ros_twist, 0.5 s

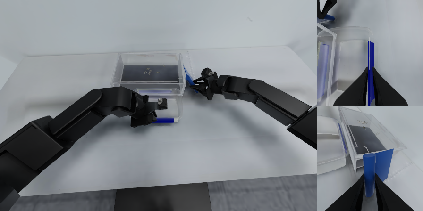R 591 -130 60, 50 72 -49, 87 -41 28, 23. L 423 43 63, 7 -53 -85, -100 0 -8, 11. Base. Camera 219 26 512, 50 0 -86, 0 -100 0

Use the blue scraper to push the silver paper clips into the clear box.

right_twist: {linear: {x: -0.021, y: -0.006, z: 0.032}, angular: {x: -0.13, y: -0.15, z: 0.48}}
right_gripper: {position: 0.000}
left_twist: {linear: {x: 0.000, y: 0.000, z: 0.000}, angular: {x: 0.00, y: 0.00, z: 0.00}}
left_gripper: {position: 0.006}
cmd_vel: {linear: {x: 0.000, y: 0.000}, angular: {z: -0.007}}
